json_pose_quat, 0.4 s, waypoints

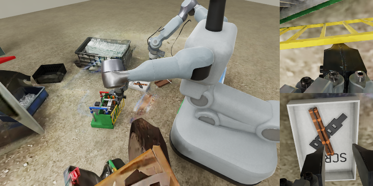R 432 -264 239, 17 2 -99, -11 99 0, 28. L 481 187 181, 17 1 -99, 6 -100 0, 0. Camera -36 773 1090, 34 -62 -71, -88 -48 0
{"right": {"position": [0.432, -0.264, 0.239], "rotation": [0.083, -0.054, 0.995, 0.004], "gripper": 0.028}, "left": {"position": [0.481, 0.187, 0.181], "rotation": [0.002, -0.996, -0.030, -0.086], "gripper": 0.000}}

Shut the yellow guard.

{"right": {"position": [0.432, -0.264, 0.238]}, "left": {"position": [0.505, 0.190, 0.182], "rotation": [0.002, -0.996, -0.031, -0.087]}}
